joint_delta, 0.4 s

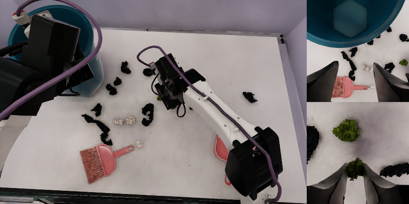R joints 33 129 106 -51 2 -1, 403 -61 46, 26 12 -96, 54 -84 4, 24. L joints -22 97 112 -71 -29 -40, 382 225 300, 63 29 -72, 46 -89 5, 60. Camera 147 2 763, 34 1 -94, 4 -100 1

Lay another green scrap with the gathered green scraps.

R505524486554480496530 L593483491505457473499
